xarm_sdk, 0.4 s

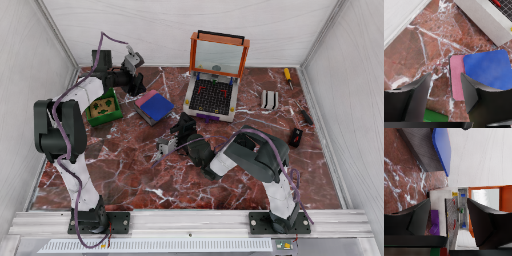R 360 32 92, 83 54 -14, 21 -7 98, 69. L 515 204 134, 56 -63 -53, -77 -63 -6, 52. Camera -120 2 857, 51 -1 -86, 0 -100 1
right.set_servo_cartesian([359.9, 32.3, 92.3, 98.0, -9.7, 121.5])
right.set_gripper_position(662)
left.set_servo_cartesian([514.8, 204.2, 133.6, -173.5, -57.9, -56.0])
left.set_gripper_position(498)

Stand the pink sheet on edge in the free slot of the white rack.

right.set_servo_cartesian([382.0, 88.1, 79.9, 90.0, 0.4, 127.5])
right.set_gripper_position(668)
left.set_servo_cartesian([516.1, 204.5, 137.6, -172.1, -58.1, -57.1])
left.set_gripper_position(499)
